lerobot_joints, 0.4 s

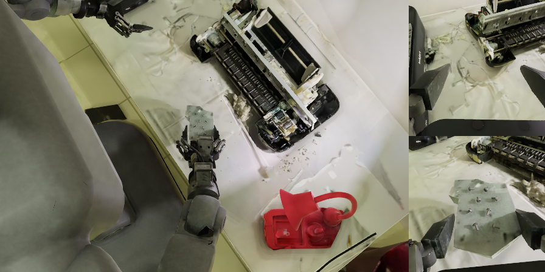R joints -74 56 -10 93 7 -2 -18, 282 23 64, 37 74 -55, 89 -46 -2, 75. L joints 117 -55 -45 -115 -27 4 11, 298 337 185, 79 -21 -58, -26 -96 -2, 88. Camera 168 -204 1103, 10 19 -98, 87 -49 0
{"right_j1.pos": -73.6, "right_j2.pos": 56.3, "right_j3.pos": -10.1, "right_j4.pos": 92.5, "right_j5.pos": 7.2, "right_j6.pos": -2.3, "right_j7.pos": -18.1, "right_grip.pos": 85, "left_j1.pos": 116.9, "left_j2.pos": -54.6, "left_j3.pos": -44.9, "left_j4.pos": -114.7, "left_j5.pos": -26.6, "left_j6.pos": 4.0, "left_j7.pos": 11.1, "left_grip.pos": 100}

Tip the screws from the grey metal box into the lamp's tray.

{"right_j1.pos": -86.3, "right_j2.pos": 49.2, "right_j3.pos": -1.4, "right_j4.pos": 95.2, "right_j5.pos": 14.5, "right_j6.pos": 4.9, "right_j7.pos": -10.5, "right_grip.pos": 37, "left_j1.pos": 116.9, "left_j2.pos": -54.6, "left_j3.pos": -44.9, "left_j4.pos": -114.7, "left_j5.pos": -26.6, "left_j6.pos": 4.0, "left_j7.pos": 11.1, "left_grip.pos": 100}
